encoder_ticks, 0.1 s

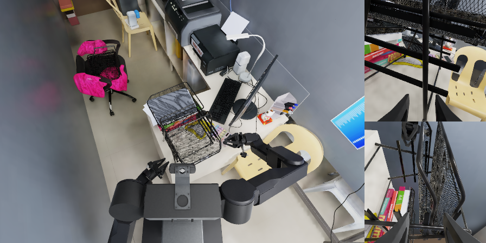R joints -54 59 99 -73 9 -46 -76, 371 -257 186, -10 100 1, -5 -1 100, 39. L joints -24 -14 -2 107 20 -40 0, 272 98 113, 70 -72 0, -70 -69 19, 30. Camera -105 2 1251, 50 0 -87, 0 -100 0
1435,2717,3169,1216,2150,1528,1184,39,1778,1886,2024,3270,2278,1588,2050,30

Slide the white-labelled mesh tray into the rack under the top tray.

done
